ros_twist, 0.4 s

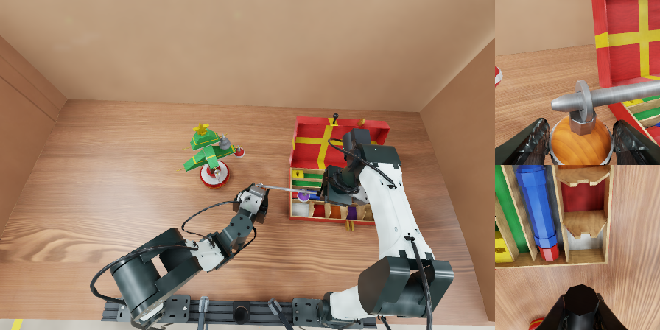R 312 -233 166, 3 22 -98, -99 12 0, 17. L 335 -45 132, 91 -39 -17, -39 -92 2, 37. Camera 54 -19 862, 45 2 -89, 3 -100 -1

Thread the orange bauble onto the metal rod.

right_twist: {linear: {x: 0.000, y: 0.001, z: 0.000}, angular: {x: 0.01, y: 0.00, z: 0.00}}
right_gripper: {position: 0.000}
left_twist: {linear: {x: -0.005, y: -0.037, z: 0.002}, angular: {x: 0.00, y: 0.00, z: 0.00}}
left_gripper: {position: 0.035}
